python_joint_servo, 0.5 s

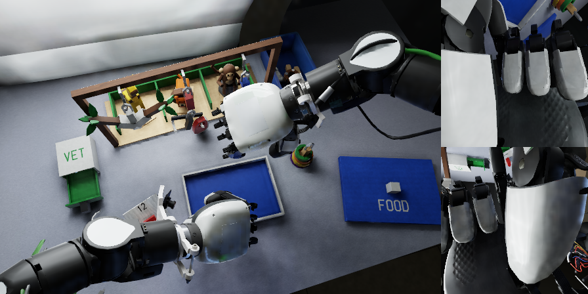R joints -18 -70 80 -105 54 13, 409 -76 113, -26 4 -97, -14 -99 -1, 42, tips 22 108 81, 26 43 89, 23 74 8, 41 72 -2, 58 70 -13. L joints 40 -68 51 82 -21 40, 321 22 40, 0 0 -100, -5 -100 0, 6, tips 34 -87 67, 35 -59 73, 15 -76 6, 30 -74 -6, 46 -72 -18. Camera 225 27 636, 36 -7 -93, -20 -98 0
right.servo_j([-0.322, -1.219, 1.402, -1.825, 0.947, 0.222])
right.gripper.move(0.042)
right.move_thumb(0.022, 0.108, 0.081)
right.move_index(0.026, 0.043, 0.089)
right.move_middle(0.023, 0.074, 0.008)
right.move_ring(0.041, 0.072, -0.002)
right.move_little(0.058, 0.070, -0.013)
left.servo_j([0.703, -1.187, 0.885, 1.438, -0.371, 0.695])
left.gripper.move(0.006)
left.move_thumb(0.034, -0.087, 0.067)
left.move_index(0.035, -0.059, 0.073)
left.move_middle(0.015, -0.076, 0.006)
left.move_ring(0.030, -0.074, -0.006)
left.move_little(0.046, -0.072, -0.018)

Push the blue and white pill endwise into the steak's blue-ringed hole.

right.gripper.move(0.040)
left.servo_j([0.724, -1.207, 0.902, 1.393, -0.366, 0.748])
left.gripper.move(0.000)
left.move_thumb(0.034, -0.088, 0.067)
